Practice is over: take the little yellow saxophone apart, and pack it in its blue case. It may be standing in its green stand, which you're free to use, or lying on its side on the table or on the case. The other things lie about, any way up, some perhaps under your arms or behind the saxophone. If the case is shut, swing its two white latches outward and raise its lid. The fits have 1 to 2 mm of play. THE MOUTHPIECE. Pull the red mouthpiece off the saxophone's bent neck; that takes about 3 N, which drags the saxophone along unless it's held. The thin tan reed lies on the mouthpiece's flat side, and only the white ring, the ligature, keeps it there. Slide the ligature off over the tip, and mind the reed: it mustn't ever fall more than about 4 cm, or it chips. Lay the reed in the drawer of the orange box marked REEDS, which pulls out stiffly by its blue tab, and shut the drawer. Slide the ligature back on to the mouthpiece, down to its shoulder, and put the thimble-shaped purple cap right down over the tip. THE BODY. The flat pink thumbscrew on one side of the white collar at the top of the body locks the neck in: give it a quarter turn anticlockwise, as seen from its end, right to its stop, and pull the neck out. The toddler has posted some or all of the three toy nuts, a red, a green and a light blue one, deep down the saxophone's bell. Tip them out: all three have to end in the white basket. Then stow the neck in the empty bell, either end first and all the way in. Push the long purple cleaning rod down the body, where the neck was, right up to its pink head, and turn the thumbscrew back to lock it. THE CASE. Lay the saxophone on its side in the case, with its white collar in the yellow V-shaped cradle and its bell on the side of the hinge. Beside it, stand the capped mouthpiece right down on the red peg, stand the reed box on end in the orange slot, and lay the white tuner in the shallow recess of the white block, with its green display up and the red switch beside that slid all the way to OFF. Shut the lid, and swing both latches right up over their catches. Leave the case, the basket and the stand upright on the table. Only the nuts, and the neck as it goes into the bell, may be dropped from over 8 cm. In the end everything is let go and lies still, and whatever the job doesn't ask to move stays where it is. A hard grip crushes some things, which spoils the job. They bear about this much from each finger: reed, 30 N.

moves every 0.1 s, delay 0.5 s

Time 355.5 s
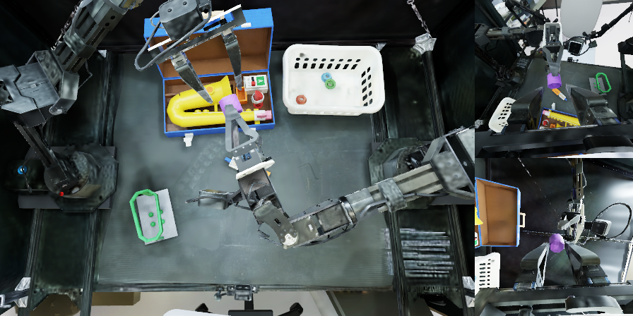C578 R497617298458491590486402484031 L495616303536556425407516467046

hold
hold
hold
hold
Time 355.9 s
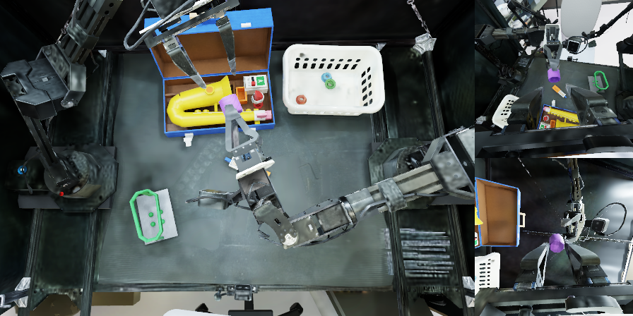C578 R497617298458491590486402484031 L493613307536556426407516467046

hold
R502508506496501499490
R505517511491501498490
R507527518486502496490
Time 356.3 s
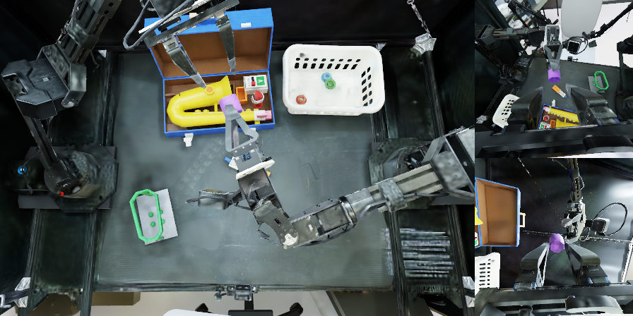C578 R497617298458491590486402484031 L493613307536556426407516467046

R509534524483503495490
R508528519487502496490
R508530519486502495490
R509534520483502494490
R507529516487502495490
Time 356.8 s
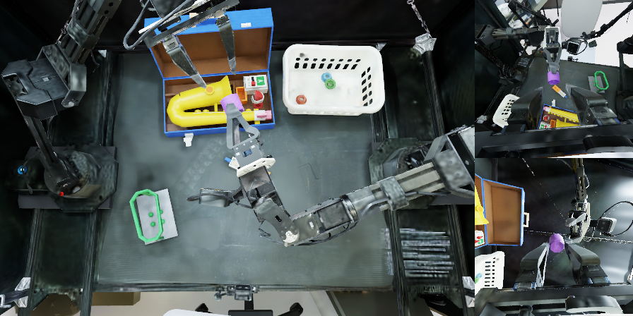C578 R498620300458498591485402491031 L493613307537556426407516467046

R508530518486502495490
R508535518484502494490
R506528515487502495490
R508529517486502495490
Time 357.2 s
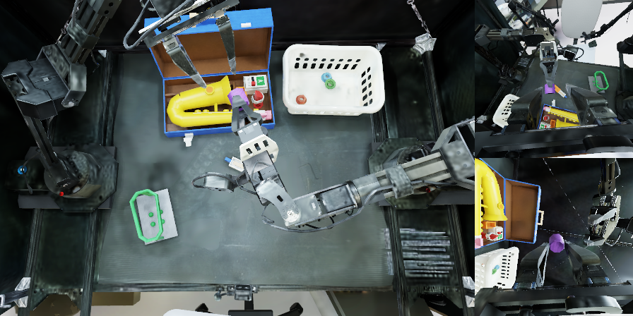C578 R501629307461516591480402509031 L493613307537556426407516467046

R509534519483502494490
R507527514487502495490
R508528517486503495490
R508533516483502494490
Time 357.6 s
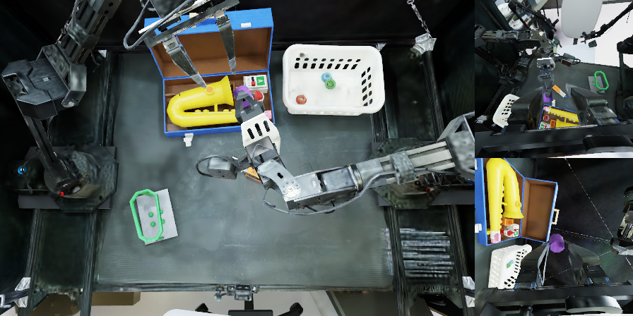C578 R503638313465534587476407527031 L493613307537556426407516467046

R509539519480502493490
R511539523479503493490
R510539521478503493490
R509539519478503494490
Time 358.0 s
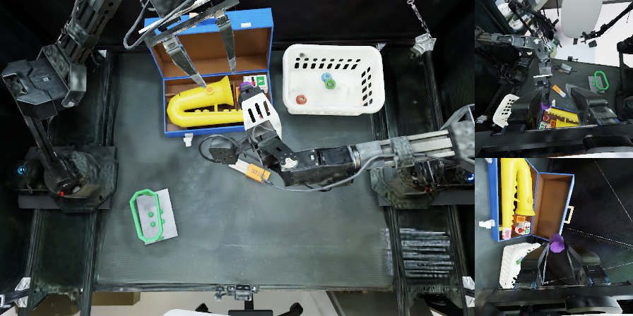C578 R505647319469550581472414542031 L493613307537556426407516467046

R507538518478504494490
R505537516477504494490
R505536515477503494490
R505535515477504494490
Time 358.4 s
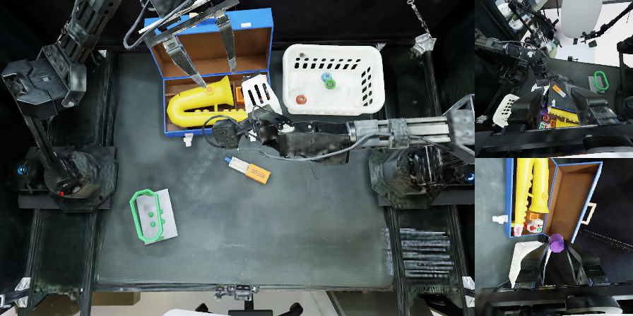C578 R508658326476569569467428561031 L493613307537556426407516467046

R505533513477504494490
R504530511478504495490
R502521506485503497490
R501519505486502497490
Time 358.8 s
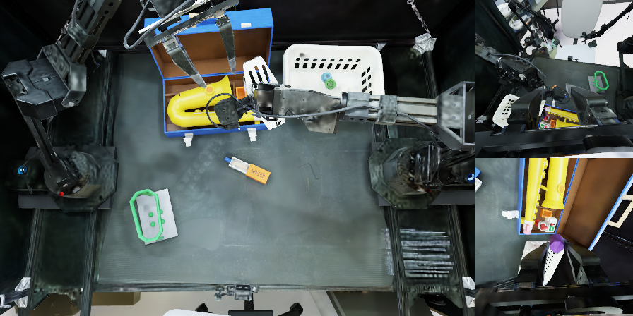C578 R512669332485586550465448578031 L493613307537556426407516467046

R500518503486501497490
R500517503486501497490
R500513505490502498490
R499512502492501498490
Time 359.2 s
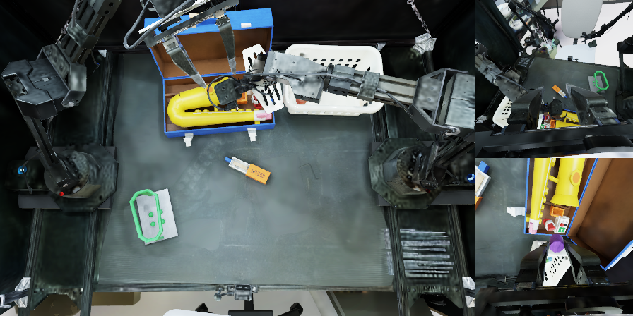C578 R514678338493596528466471589031 L493613307537556426407516467046

R498511500492501498490
R499512500492500498490
R500512501492501499490
R500512502492501499490
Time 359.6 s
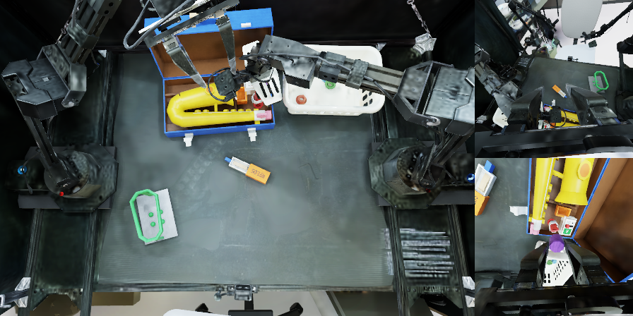C578 R515682339497599516466484593031 L493613307537556426407516467046

R499509501494500499490
R499507499496500500490
R498505499
R498504498
